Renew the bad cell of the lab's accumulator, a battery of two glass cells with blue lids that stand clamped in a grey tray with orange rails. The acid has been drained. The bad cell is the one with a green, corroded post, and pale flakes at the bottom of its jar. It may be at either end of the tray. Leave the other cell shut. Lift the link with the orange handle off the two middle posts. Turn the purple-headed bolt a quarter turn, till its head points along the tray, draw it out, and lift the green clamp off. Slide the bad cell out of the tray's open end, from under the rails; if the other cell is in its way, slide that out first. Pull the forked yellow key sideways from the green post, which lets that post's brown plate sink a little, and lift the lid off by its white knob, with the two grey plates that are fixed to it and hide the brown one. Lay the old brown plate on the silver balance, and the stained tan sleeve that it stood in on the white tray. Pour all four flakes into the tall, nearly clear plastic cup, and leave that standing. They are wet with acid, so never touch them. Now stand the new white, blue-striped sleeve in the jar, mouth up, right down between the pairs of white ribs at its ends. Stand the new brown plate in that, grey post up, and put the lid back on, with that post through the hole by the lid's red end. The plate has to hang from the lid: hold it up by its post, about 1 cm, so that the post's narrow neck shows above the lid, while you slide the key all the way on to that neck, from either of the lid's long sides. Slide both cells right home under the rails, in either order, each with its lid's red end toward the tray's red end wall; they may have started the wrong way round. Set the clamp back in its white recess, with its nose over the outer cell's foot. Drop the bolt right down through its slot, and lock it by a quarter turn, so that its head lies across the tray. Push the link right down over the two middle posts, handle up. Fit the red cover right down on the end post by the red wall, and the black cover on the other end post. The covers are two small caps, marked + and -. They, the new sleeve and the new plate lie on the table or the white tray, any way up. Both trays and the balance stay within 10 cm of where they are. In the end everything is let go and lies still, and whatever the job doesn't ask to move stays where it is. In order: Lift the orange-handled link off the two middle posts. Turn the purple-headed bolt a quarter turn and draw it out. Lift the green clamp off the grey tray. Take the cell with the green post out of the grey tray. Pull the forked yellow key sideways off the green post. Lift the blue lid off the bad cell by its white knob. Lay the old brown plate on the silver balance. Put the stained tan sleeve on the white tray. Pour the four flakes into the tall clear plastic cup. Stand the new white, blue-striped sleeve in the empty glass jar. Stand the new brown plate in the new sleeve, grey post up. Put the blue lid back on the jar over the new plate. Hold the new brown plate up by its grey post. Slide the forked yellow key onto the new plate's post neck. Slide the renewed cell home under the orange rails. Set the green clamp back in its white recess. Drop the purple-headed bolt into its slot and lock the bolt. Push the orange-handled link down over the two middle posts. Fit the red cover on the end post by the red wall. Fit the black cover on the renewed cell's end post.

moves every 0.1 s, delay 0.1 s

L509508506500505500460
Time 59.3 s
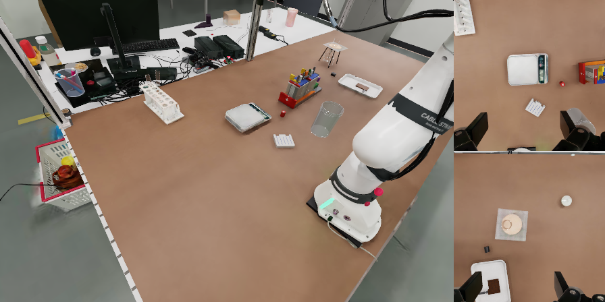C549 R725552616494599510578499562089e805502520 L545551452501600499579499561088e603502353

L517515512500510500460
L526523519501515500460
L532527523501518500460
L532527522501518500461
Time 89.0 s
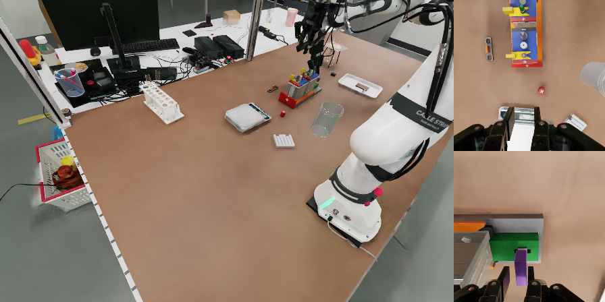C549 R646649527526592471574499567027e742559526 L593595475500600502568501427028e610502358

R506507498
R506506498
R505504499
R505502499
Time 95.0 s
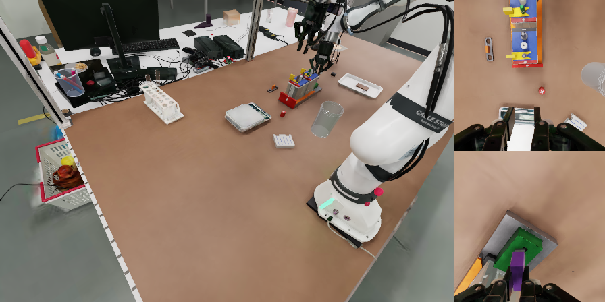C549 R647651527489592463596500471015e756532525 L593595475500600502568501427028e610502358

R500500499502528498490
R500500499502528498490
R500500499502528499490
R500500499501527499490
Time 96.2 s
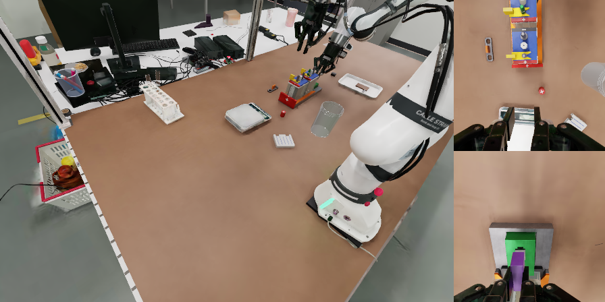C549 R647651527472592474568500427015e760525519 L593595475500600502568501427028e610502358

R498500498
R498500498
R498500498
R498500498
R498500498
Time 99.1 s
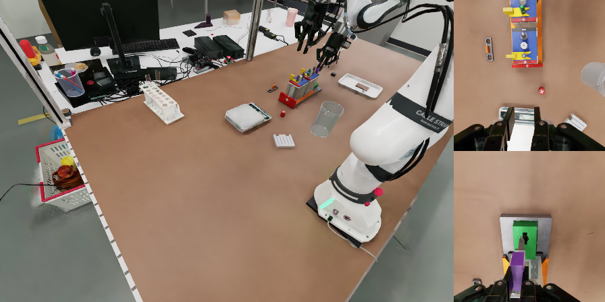C549 R647639529475594479568502427015e765520516 L593595475500600502568501427028e610502358

R523506513521494492490
R526509514522493491490
R528509514522492490490
R528509514522492489490
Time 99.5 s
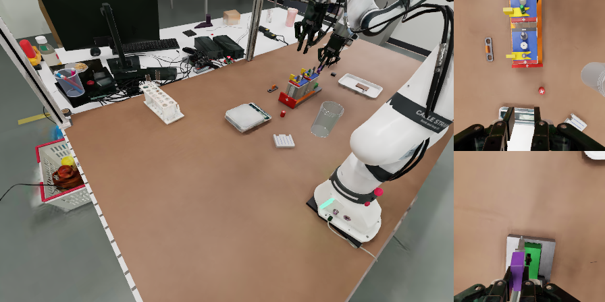C549 R652641534485599499574510433015e765519511 L593595475500600502568501427028e610502358

R527508515522492489490
R526509515522492489490
R525511514521492488490
R524513514521492487490
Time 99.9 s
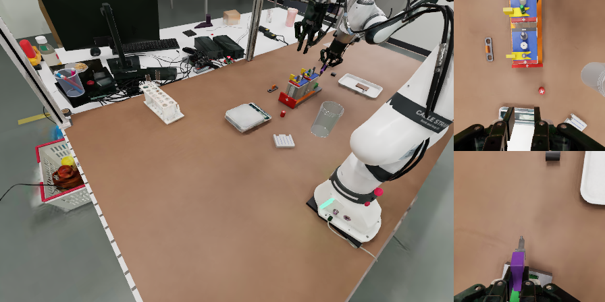C549 R660643540499597525581516444015e764520504 L593595475500600502568501427028e610502358

R523515514520492487490
R521516514520492486490
R520516515520492485490
R518515515520492485490
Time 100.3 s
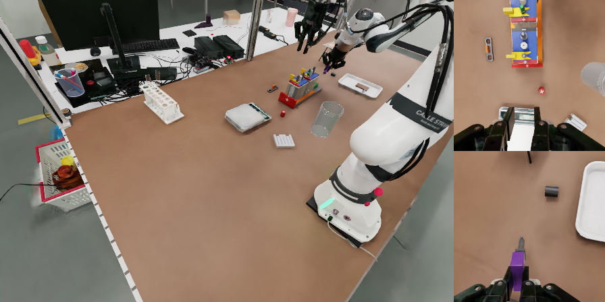C549 R668646545510588546587514453015e761522498 L593595475500600502568501427028e610502358

R516515515520492484490
R515515515520492484490
R514517514519493484490
R513518514519493484490
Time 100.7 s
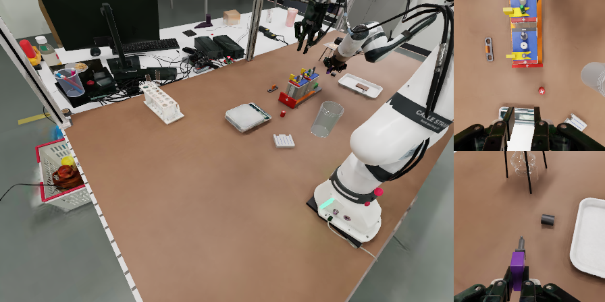C549 R675649550520574564592509461015e757527493 L593595475500600502568501427028e610502358

R509524511515494486490
R506527508511496488490
R502524505507497492490
R499522503504497494490
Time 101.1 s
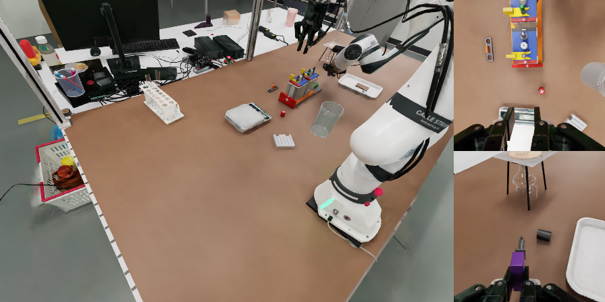C549 R679655553526561575594503465015e753534488 L593595475500600502568501427028e610502358

R498520501502498496490
R498518499500498497490
R499517498499498498490
R499516497499498498490
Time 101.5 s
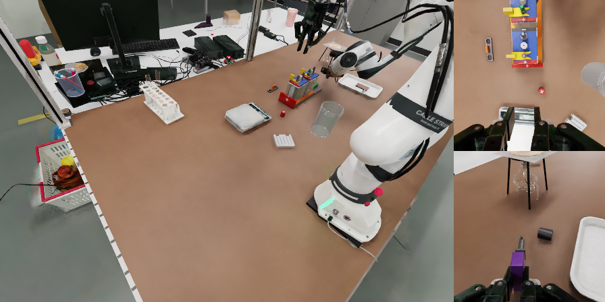C549 R679659554527559576594502465015e750538487 L593595475500600502568501427028e610502358

R499516497498498498490
R498518496498498498490
R498518496498498498490
R498516496498498498490
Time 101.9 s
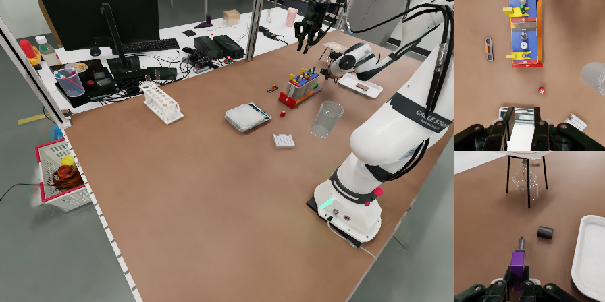C549 R679661554527558577594502465015e749540486 L593595475500600502568501427028e610502358

R498514495497498499490
R498512495497498499490
R499511495497498499490
R499511494497498499490
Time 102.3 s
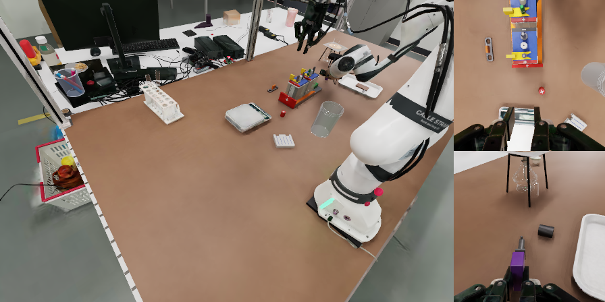C549 R679662555527557577594503465015e748541486 L593595475500600502568501427028e610502358

R499511495497498499490
R499511495497498499490
R499511495497498498490
R499511495497498498490
R499511495497498498490
R499510495497498498490
R499510495497498498490
R499510494496498498490
R499509494496498499490
R499508494496498499490
R499508494496498499490
R499508494496498499490
R499508494496498499490
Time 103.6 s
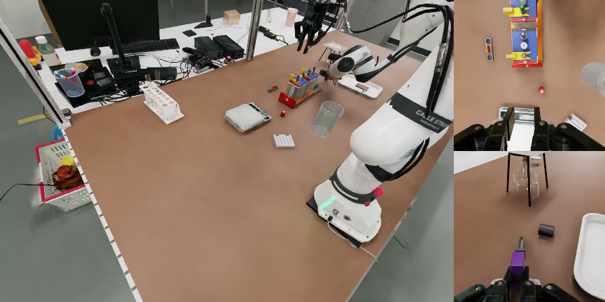C549 R678662554527557577594503465015e748542486 L593595475500600502568501427028e610502358

R500508495497498498490
R501507497497499498490
R502505499
R502504499
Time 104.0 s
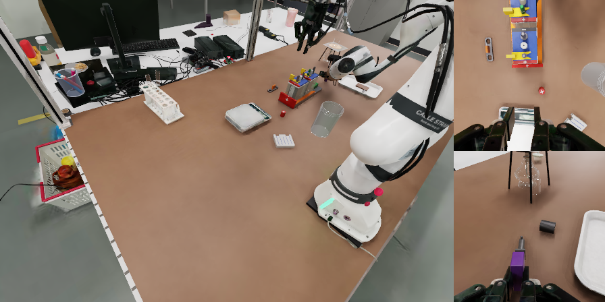C549 R678663553526558577594502467015e748542486 L593595475500600502568501427028e610502358

R502504499
R502504499
R502504499
R502503499498500499525
R501502500498500500525
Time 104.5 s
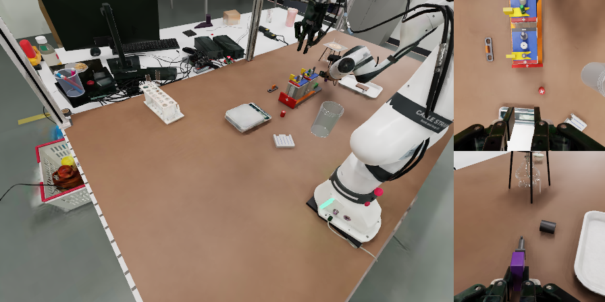C549 R678663553526558577594501467015e748542486 L593595475500600502568501427028e610502358

R501502500498501500524
R501500500498501500516
R501500499499501500507
hold
